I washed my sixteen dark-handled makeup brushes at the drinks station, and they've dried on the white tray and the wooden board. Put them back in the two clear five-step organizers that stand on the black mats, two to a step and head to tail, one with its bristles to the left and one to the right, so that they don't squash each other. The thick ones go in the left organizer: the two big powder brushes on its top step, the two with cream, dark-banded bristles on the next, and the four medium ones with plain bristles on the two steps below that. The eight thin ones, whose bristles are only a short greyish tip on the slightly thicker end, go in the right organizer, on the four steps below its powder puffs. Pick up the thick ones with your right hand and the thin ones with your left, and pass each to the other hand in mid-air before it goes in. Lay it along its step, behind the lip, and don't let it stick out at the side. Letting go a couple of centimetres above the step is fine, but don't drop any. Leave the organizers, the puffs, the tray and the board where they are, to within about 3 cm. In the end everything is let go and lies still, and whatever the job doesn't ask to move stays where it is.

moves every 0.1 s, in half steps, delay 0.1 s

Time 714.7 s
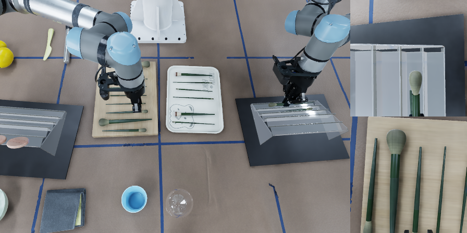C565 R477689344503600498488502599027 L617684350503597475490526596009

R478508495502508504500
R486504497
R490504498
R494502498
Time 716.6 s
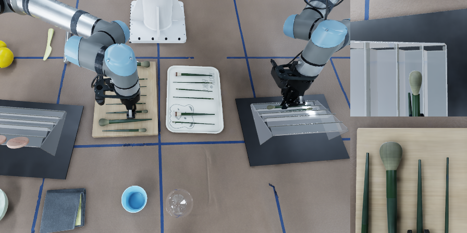C565 R473696343500600500492500600019 L617688349503597475490526596009

R504504502 L498506500500500500514
R504502502 L498504500
R504500502500500500481
R502500502500500500481
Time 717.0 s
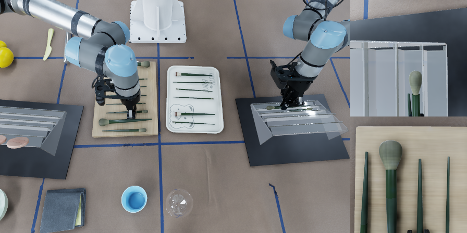C565 R473696343500600500492500600019 L617689349503597475490526596010

R502500502500500500481 L500494502
L500488502500500500489
R500500500500500500489 L500482502500500500490
R500498500500500500492 L502482504500500500490
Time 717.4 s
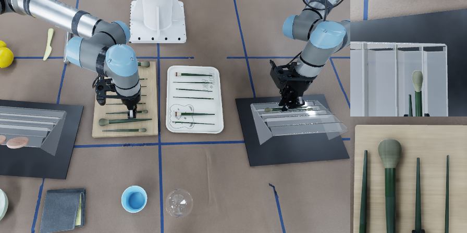C565 R473696343500600500492500600007 L616689349503597474490526596023

R500488500500500500492 L502476504
R498480500500500500492 L502470504500500500495
R500470500 L502464504
R498464498 L502460504
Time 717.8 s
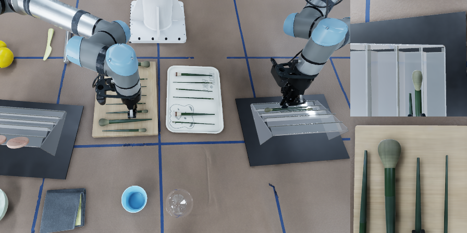C565 R473696343500600500492500600007 L616686350502597474490526596013

R498468496 L504464504500500500519
R498472496 L504470504500500500519
R498480496 L504480502500500500519
R498488496 L502488502500498500519
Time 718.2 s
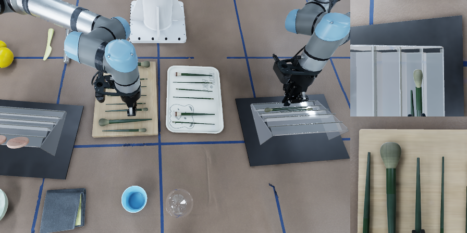C565 R473692343500600500492500600007 L616682350502597474490526596017

R498492496 L502492500500498500512
R498494496 L502496500
R498496498 L502496500
L502496500
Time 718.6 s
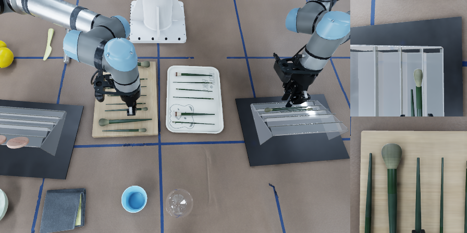C565 R473691343500600500492500600007 L616682350502597474490526596032

hold
hold
hold
hold
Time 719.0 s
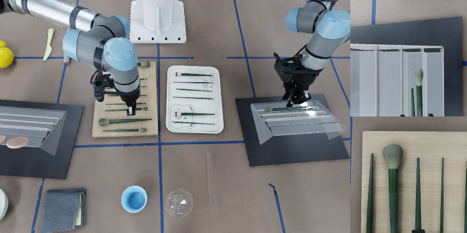C565 R473691343500600500492500600007 L617681350503597474489526596032

hold
L496502500
L482500499504494506500
L460496498507484512500
L432492499513474519500
L408486497517462527500
L382478498522452531500
L362468499530442536500
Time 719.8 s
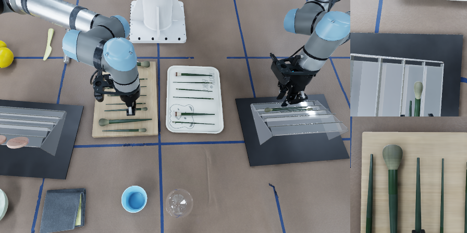C565 R473691343500600500492500600007 L609680350498598479479520596032

L344456500536434538500
L332444504542430540500
L324432505546428538500
L321420509548428536500
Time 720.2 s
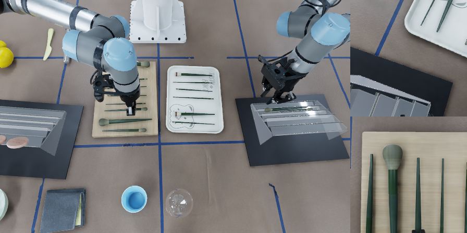C565 R473691343500600500492500600007 L592675350486599491452502588032

L325410511550428533500
L333404512553432529500
L343402514551436525500
L359404515549444520500
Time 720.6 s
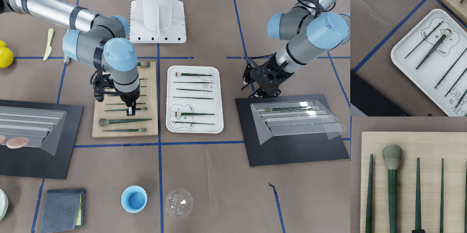C565 R473691343500600500492500600007 L571665352473596505430477568032

L379412514543452516500
L401424511537462512500
L429444509528472509500
L454464506518482505500
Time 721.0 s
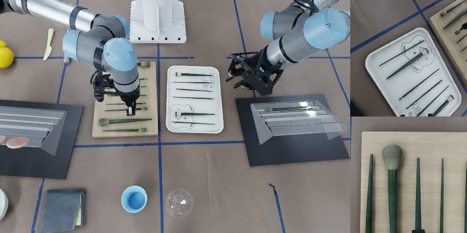C565 R473691343500600500492500600007 L555655353463592515421460546032

L474478503510490502500
L486490501506494502500
L494494500
L496498500
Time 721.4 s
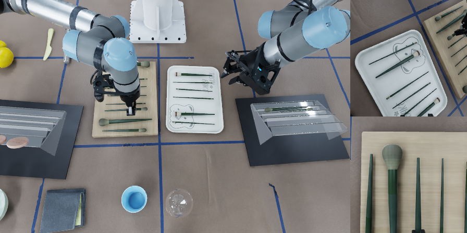C565 R473691343500600500492500600007 L551651354461590519419457539032

hold
hold
R514498501498494498492
R552494505492478492492
